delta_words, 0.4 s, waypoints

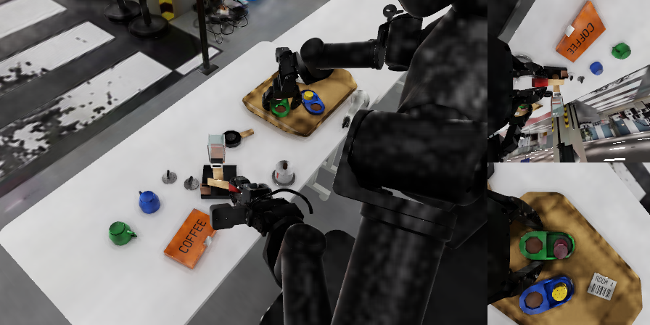R 141 912 980, -2 97 25, 100 0 7, 83. L -21 776 519, -39 58 71, 0 -77 63, 23. Camera 918, 0 79 62, 100 0 0

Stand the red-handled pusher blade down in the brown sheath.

R right 0 open 1 L left 15 up 25 away 33 tipaway 4 ccw 23 tipright 23 close 11
